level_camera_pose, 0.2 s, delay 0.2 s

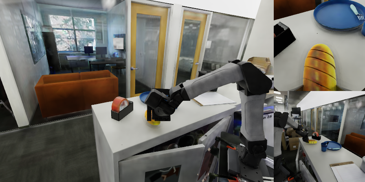R 103 399 598, -16 57 81, 99 8 14, 63. Camera 434, 1 37 93, 100 -2 0
R526600400484557581599508514063

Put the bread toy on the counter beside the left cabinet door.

R525601401486552584599507511030
